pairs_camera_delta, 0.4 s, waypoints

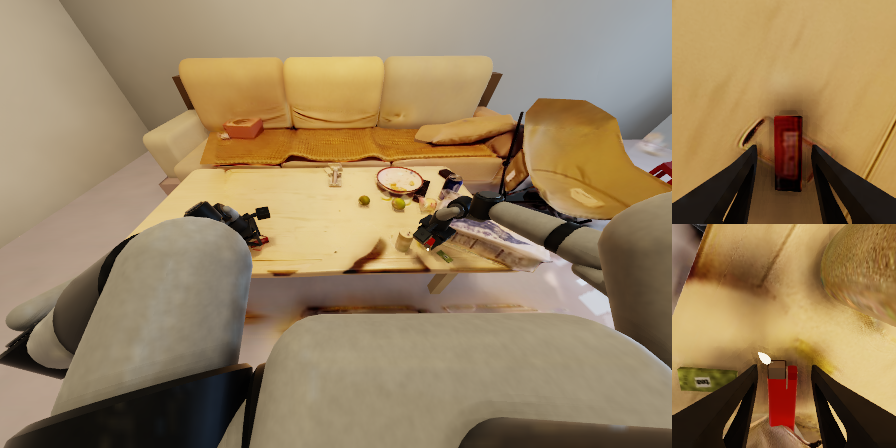R 337 71 693, -6 73 68, -58 -58 57, 46. L -291 57 705, 33 54 78, 40 67 -63, 45. Base. Camera 565, -1 -69 -72

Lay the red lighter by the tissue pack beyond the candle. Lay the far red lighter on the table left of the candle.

R: position x=+0 y=+1 z=+1 rotation rx=+0.2 ry=-0.1 rz=+0.0 grip=-29 | L: position x=+2 y=+3 z=+4 rotation rx=+0.0 ry=+0.1 rz=-0.1 grip=-31 | base forward=+0 left=+0 turn_left=+0.0
